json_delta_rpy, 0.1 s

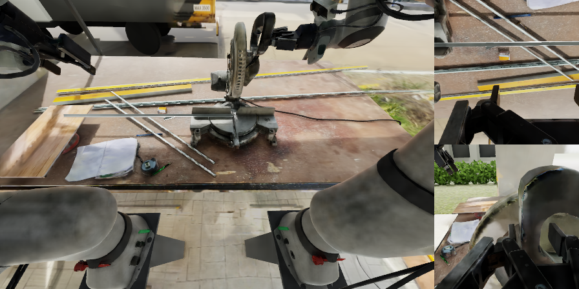R 585 -195 414, 6 99 -9, 100 -6 2, 44. L 352 365 410, 50 1 -87, -1 100 1, 88. Camera -40 -2 611, 59 -2 -81, -2 -100 1

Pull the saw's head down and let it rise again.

{"right": {"position": {"x": 0.1, "y": 0.3, "z": 0.6}, "rotation": {"roll": -0.1, "pitch": 0.2, "yaw": 0.0}, "grip": 0.66}}
